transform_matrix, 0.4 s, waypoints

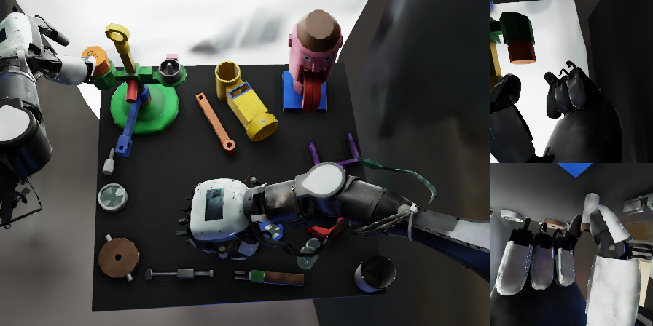R 326 26 30, -68 17 -71, -24 -97 -1, 14, tips 43 86 59, 44 47 64, 24 70 -1, 38 69 -17, 50 68 -32. L 603 242 205, 59 -62 -52, 72 70 -1, 42, tips 22 -101 77, 22 -32 79, 20 -72 15, 37 -71 4, 53 -69 -8. Camera 150 -3 854, 37 -2 -93, -3 -100 0
right matrix: 0.691 -0.240 -0.682 0.326 -0.165 -0.971 0.174 0.026 -0.704 -0.008 -0.710 0.030; gripper: 0.014; thumb: 0.043 0.086 0.059; index: 0.044 0.047 0.064; middle: 0.024 0.070 -0.001; ring: 0.038 0.069 -0.017; little: 0.050 0.068 -0.032
left matrix: -0.368 0.719 0.590 0.603 0.371 0.695 -0.616 0.242 -0.853 -0.008 -0.522 0.205; gripper: 0.042; thumb: 0.022 -0.101 0.077; index: 0.022 -0.032 0.079; middle: 0.020 -0.072 0.015; ring: 0.037 -0.071 0.004; little: 0.053 -0.069 -0.008

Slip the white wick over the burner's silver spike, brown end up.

right matrix: 0.689 -0.244 -0.683 0.326 -0.173 -0.970 0.172 0.026 -0.704 -0.001 -0.710 0.032; gripper: 0.000
left matrix: -0.369 0.721 0.586 0.604 0.371 0.692 -0.619 0.243 -0.852 -0.011 -0.523 0.206; gripper: 0.049; thumb: 0.022 -0.100 0.077
